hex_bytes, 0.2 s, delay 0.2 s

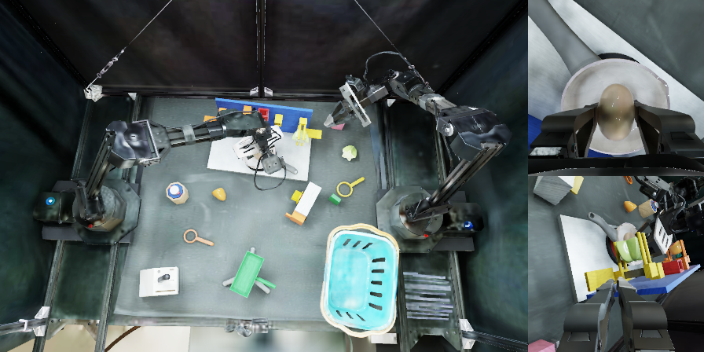R 198 904 452, -80 51 -32, -59 -75 30, 0. L -16 1001 399, -1 100 1, -88 -1 -47, 36. Camera 1043, 1 95 30, 100 -1 0

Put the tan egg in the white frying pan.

800800800800800800FFF8038028107F48008020EB
